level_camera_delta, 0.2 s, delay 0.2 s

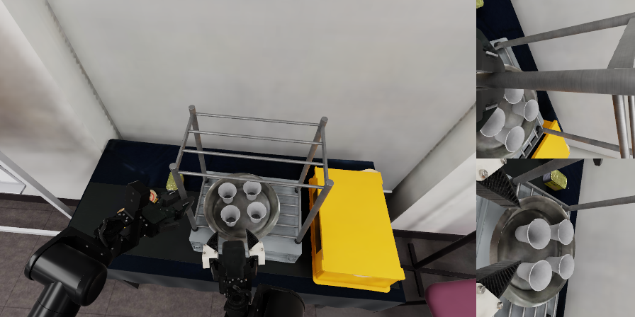R -18 820 298, -5 61 79, 100 1 6, 83. L -149 702 360, 56 47 68, 78 0 -63, 18. Camera 1051, 0 82 58, 100 0 0

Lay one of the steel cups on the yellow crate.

R497499504500499499500 L500500500500500500482
